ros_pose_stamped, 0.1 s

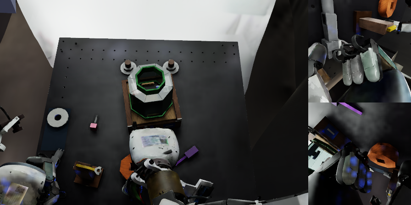R 359 26 25, 8 74 -67, -99 11 1, 70, tips 37 119 69, 41 24 77, 23 74 2, 36 73 -13, 47 71 -29. L 335 222 13, 5 -4 -100, -36 -93 2, 24, tips 34 -96 76, 32 -43 79, 25 -73 17, 41 -70 5, 56 -67 -8. Camera 165 -14 701, 46 -1 -89, -2 -100 0
right_pose: {position: {x: 0.3591, y: 0.0260, z: 0.0247}, orientation: {x: -0.609, y: 0.681, z: 0.274, w: 0.300}}
right_gripper: {position: 0.0697}
right_thumb: {thumb_x: 0.0369, thumb_y: 0.1191, thumb_z: 0.0694}
right_index: {index_x: 0.0408, index_y: 0.0237, index_z: 0.0768}
right_middle: {middle_x: 0.0228, middle_y: 0.0741, middle_z: 0.0019}
right_ring: {ring_x: 0.0359, ring_y: 0.0730, ring_z: -0.0130}
right_little: {little_x: 0.0472, little_y: 0.0709, little_z: -0.0290}
left_pose: {position: {x: 0.3353, y: 0.2224, z: 0.0128}, orientation: {x: 0.983, y: -0.181, z: 0.029, w: 0.017}}
left_gripper: {position: 0.0244}
left_thumb: {thumb_x: 0.0342, thumb_y: -0.0956, thumb_z: 0.0760}
left_index: {index_x: 0.0322, index_y: -0.0429, index_z: 0.0786}
left_middle: {middle_x: 0.0255, middle_y: -0.0732, middle_z: 0.0168}
left_ring: {ring_x: 0.0407, ring_y: -0.0698, ring_z: 0.0048}
left_little: {little_x: 0.0564, little_y: -0.0667, little_z: -0.0076}

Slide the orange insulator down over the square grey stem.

right_pose: {position: {x: 0.3591, y: 0.0258, z: 0.0245}, orientation: {x: -0.609, y: 0.681, z: 0.274, w: 0.300}}
right_gripper: {position: 0.0662}
right_index: {index_x: 0.0409, index_y: 0.0238, index_z: 0.0768}
left_gripper: {position: 0.0000}
left_thumb: {thumb_x: 0.0342, thumb_y: -0.0957, thumb_z: 0.0760}
left_index: {index_x: 0.0321, index_y: -0.0424, index_z: 0.0788}
